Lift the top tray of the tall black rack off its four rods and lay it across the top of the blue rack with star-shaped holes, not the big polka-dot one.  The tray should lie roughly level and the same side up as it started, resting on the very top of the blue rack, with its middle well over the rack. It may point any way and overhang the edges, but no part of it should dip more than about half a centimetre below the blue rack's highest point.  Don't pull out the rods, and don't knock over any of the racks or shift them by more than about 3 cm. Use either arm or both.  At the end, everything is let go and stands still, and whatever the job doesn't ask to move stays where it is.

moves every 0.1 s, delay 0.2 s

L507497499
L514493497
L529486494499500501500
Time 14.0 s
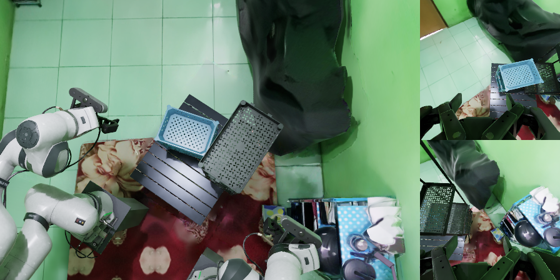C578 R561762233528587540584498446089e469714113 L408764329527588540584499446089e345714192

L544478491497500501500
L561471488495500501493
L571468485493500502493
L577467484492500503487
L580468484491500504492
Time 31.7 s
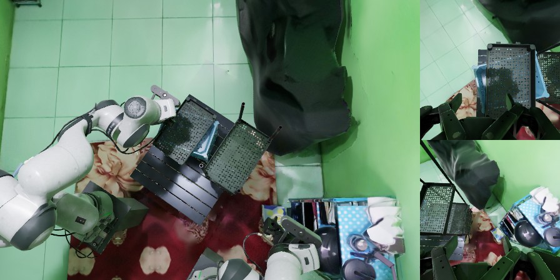C578 R561762233528587540584498446089e469714113 L452811338512598519583501444089e380687248

L502501502
L502500502
L502500502
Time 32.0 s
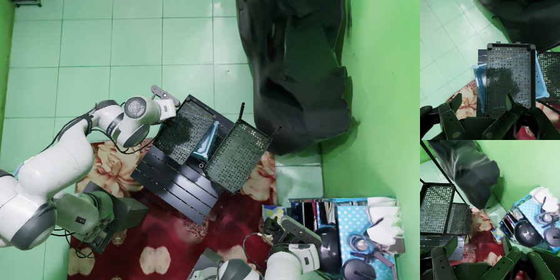C578 R561762233528587540584498446089e469714113 L452811338512598518583501444089e380687248

done
